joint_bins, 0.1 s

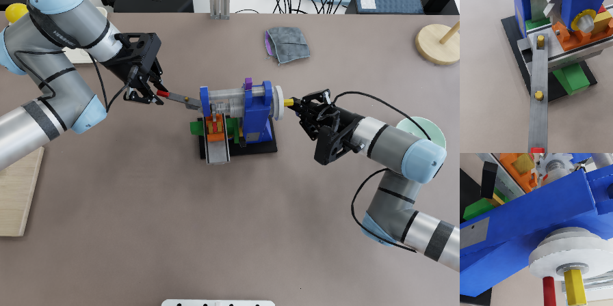R joints 34 -70 77 1 83 317, 570 -182 140, 65 64 -41, 50 4 87, 13. L joints -50 -134 -65 -130 -140 38, 602 148 121, -11 -41 -90, -96 28 -1, 32. Camera 211 -16 774, 34 -2 -94, 0 -100 1

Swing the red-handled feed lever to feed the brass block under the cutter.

128 128 128 128 128 128 0 129 130 125 127 131 121 93
